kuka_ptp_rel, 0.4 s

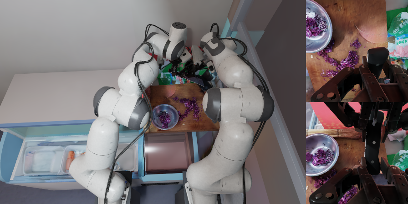R joints -3 22 -4 -101 47 105 61, 625 -162 250, -3 71 -70, 100 1 -4, 31. L joints -30 33 0 -75 -1 107 64, 627 -109 261, 1 0 -100, 100 -9 1, 30. Camera -102 -1 1136, 51 2 -86, 0 -100 -2

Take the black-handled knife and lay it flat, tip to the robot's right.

R: PTP_REL {A1 0.17, A2 0.37, A3 0.36, A4 -0.48, A5 0.28, A6 0.94, A7 -0.34}
R: GRIP(0.0)
L: PTP_REL {A1 0.01, A2 0.25, A3 0.00, A4 0.27, A5 0.06, A6 -0.43, A7 -0.14}
L: GRIP(0.0)
